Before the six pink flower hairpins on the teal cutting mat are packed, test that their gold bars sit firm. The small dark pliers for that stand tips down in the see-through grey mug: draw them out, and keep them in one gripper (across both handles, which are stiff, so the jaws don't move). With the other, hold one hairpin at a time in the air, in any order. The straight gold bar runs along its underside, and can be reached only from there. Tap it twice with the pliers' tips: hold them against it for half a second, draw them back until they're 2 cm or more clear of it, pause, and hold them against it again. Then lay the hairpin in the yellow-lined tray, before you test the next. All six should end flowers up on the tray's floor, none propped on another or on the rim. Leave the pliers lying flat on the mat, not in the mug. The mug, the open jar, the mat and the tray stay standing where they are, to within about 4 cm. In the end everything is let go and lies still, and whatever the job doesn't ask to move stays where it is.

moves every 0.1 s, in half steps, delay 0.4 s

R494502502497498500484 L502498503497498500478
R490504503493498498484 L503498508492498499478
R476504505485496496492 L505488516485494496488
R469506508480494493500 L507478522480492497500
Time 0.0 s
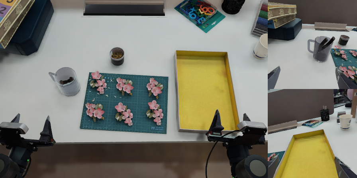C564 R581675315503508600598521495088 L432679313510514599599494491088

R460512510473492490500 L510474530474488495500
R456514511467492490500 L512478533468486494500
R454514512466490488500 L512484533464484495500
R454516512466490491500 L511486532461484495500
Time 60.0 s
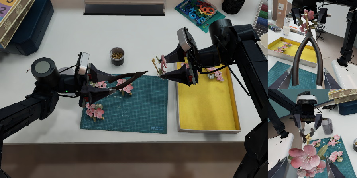C564 R526649337405529490500531595060 L495661331600500501501470405049

L501500504
hold
hold
hold
hold
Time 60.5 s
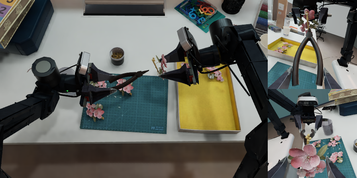C564 R526649337405529491500531595060 L495661331600500501501470405049

hold
L505500504
L509500506
L512500506
L512498506
L512498506
L512498506
L510498503
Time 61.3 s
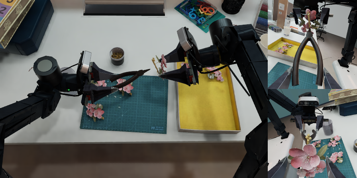C564 R525649337405529490500531595060 L497661333600500502502470405049

L508498501
L506498501
L506498501
L506498501
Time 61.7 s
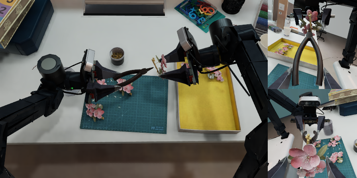C564 R525649337405529490500531595060 L499661334600500502502470405049

L507496500
L508496501
L500500500
L500500500
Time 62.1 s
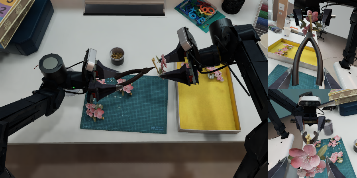C564 R526649337405529490500531595060 L499661334600500502502470405049

hold
hold
hold
hold
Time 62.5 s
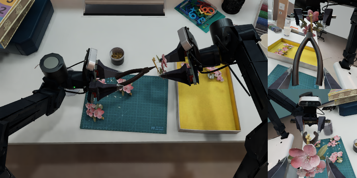C564 R526648337405529491500531595060 L500661334600501502502469405049

hold
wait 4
L485506496
L468514494
L460518493
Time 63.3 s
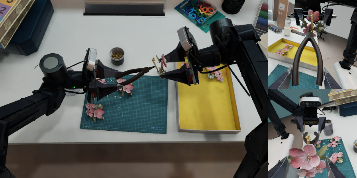C564 R526648337405528491500531595060 L500661334600500502502469405049

R504502502 L459516496
R504502502 L475508496
R504502502 L489502496
L496500498
L496500498
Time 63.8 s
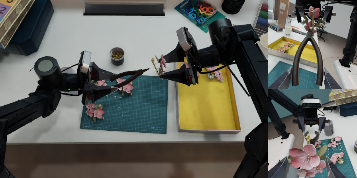C564 R525648337405528490499531595060 L494664334600500502502470405049

L496500498
L496500498
L510496500
L521492502
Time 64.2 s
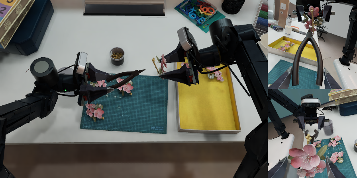C564 R526648337405529490500531595060 L493664333600500502502470405049

L525488506
L513492508
L510496507
L512496506
L515494506
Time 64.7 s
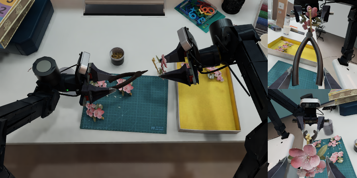C564 R526649337405529490500531595059 L496662333600500500500470405049

L514494509
L510496507
L508498507
L508500507
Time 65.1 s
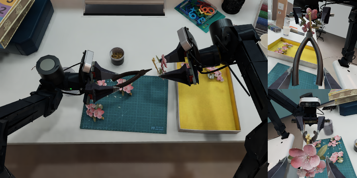C564 R526649337405529490500532595059 L498661333600500501501470405049

L508500507
L505502506
L502502506
L502500506
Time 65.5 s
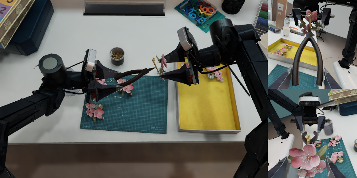C564 R526649337405529491500532595059 L499660334600500501501470405049

L502500506
L501502504
L501500502
hold
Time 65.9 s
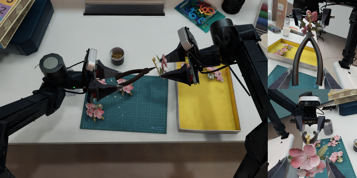C564 R526649337405529491500531595059 L500660334600500501501470405049

hold
hold
hold
hold
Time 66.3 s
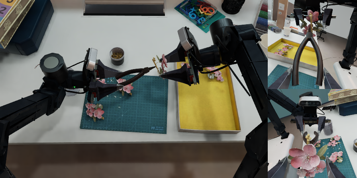C564 R526649337405529491500531595059 L500661334600500502502470405049

hold
R514508502500504493490 L478510497
R531516504496506485490 L455520494
R554526509496510478490 L450514497500498500490
R571530511496512478490 L462502499500498500490
R577536512498512477490 L467498500502498499490
R577536512499510478490 L467502500500498500490
R577534512502510479490 L466502501500498500490
R577534512503510478490 L467500502500498500490
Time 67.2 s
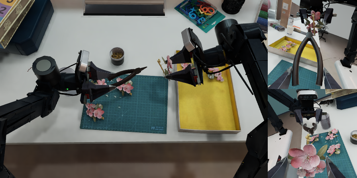C564 R533652338408539494508533594059 L493663335600501505505469405049

R553524507502508483490 L476502498
R553526507501508484490 L476500498500498500490
R564530509500510483490 L472502499500498500490
R578536511499512478490 L467502502502496499490
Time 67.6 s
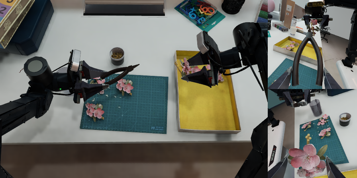C564 R547659340414551500518531593059 L487663336600500509509469405049

R556526508498508484490 L477502500
R555524506498508484490 L477500500500500500490
R566528508497510482490 L471502502498498501490
R580534510496512478490 L467504502498496501490
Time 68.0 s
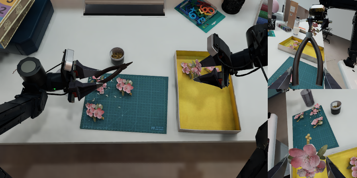C564 R556663342419558504525529592059 L483663337599500512512469405049

R556524505498508484490 L477502500
R552526506495508484490 L477502500500498500490
R564534509491510482490 L472502503500496500490
R574540509490512480490 L471502504500496500490
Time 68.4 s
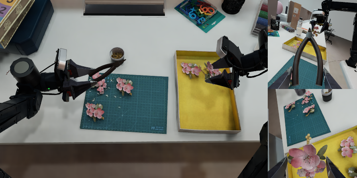C564 R569669344427567508534527590059 L478663339599500516516470406049

R559552505489514476490 L466502505500494500490
R542564503490516470490 L463502508500492500490
R527572502492518466490 L460500510500492500490
R521568504496520465490 L462500509500492500490
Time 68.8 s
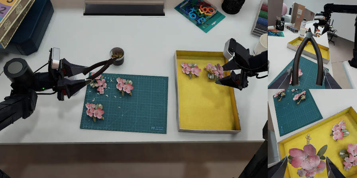C564 R577674345433574508540526588059 L475664341598500520519470406049

R516556508496520465490 L460500507499492498490
R516548508496522465490 L460500507499492498490
R516540505498522464490 L460502507500492500490
R518534507498522464490 L460504507497492500490
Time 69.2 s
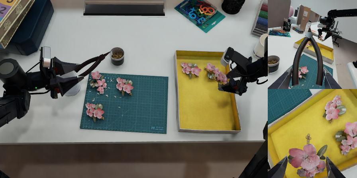C564 R582687344447585507550524583059 L468664343596500526525471408049

R519528506498520464490 L460506507497492500490
R518524504496520465490 L459506506497492500490
R518514504498518471490 L468506504497494500490
R516508505500516477490 L474504502497496500490
